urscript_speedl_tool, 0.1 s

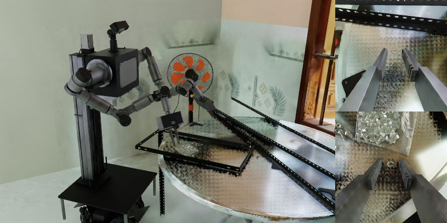R 50 824 1722, 26 91 -33, -77 -1 -64, 29. L 300 759 1986, 53 81 24, 42 -1 -91, 24. Camera 845, 0 34 94, 100 0 0

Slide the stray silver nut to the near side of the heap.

speedl(in_tool([0.000, 0.000, 0.000, 0.00, 0.00, 0.00]), a=5) # right
rq_move(176) # right
speedl(in_tool([0.000, 0.000, 0.000, 0.00, 0.00, 0.00]), a=5) # left
rq_move(186) # left
